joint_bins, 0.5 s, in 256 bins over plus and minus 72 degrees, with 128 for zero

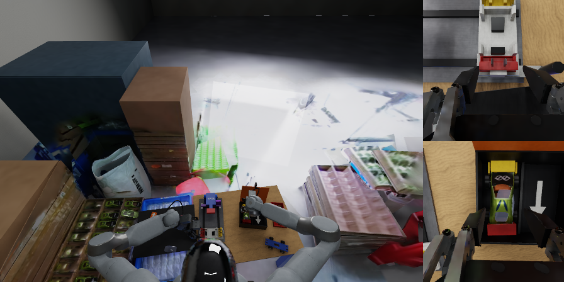R joints 18 38 -77 97 135 -24 53, 511 -245 164, 28 -3 -96, -8 -100 1, 56. L joints 6 -38 60 -99 -29 22 36, 389 77 117, 2 -54 -84, -100 -4 0, 64. Camera -68 -8 1436, 71 1 -71, 1 -100 0

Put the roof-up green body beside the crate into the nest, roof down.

128 128 128 128 128 128 128 145 128 143 116 121 104 143 117 144
